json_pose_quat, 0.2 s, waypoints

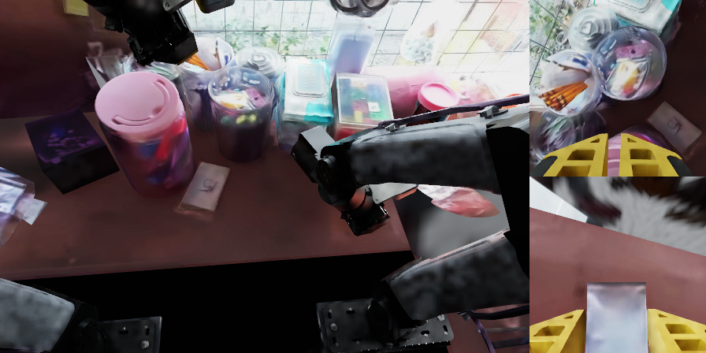R 198 -251 14, 20 -57 -80, -95 -31 -1, 35. L 323 57 285, 44 -40 -80, -88 -37 -30, 4. Camera -74 2 555, 55 -10 -83, -9 -99 6
{"right": {"position": [0.198, -0.251, 0.014], "rotation": [0.180, 0.767, -0.558, 0.259], "gripper": 0.035}, "left": {"position": [0.323, 0.057, 0.285], "rotation": [0.034, 0.766, -0.559, 0.315], "gripper": 0.004}}

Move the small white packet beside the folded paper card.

{"right": {"position": [0.197, -0.229, 0.056], "rotation": [0.171, 0.786, -0.541, 0.245], "gripper": 0.028}, "left": {"position": [0.322, 0.057, 0.285]}}
